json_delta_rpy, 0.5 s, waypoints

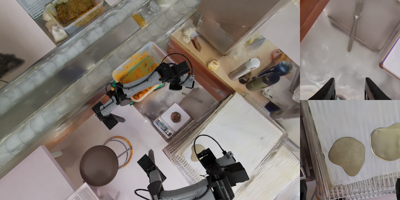R 296 -357 272, 29 -4 -96, -17 -99 0, 97. L 491 24 197, 32 -37 -87, -81 -59 -5, 34. Camera 183 -34 1027, 13 14 -98, 74 -68 0

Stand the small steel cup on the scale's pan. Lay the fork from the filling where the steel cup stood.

{"done": true}
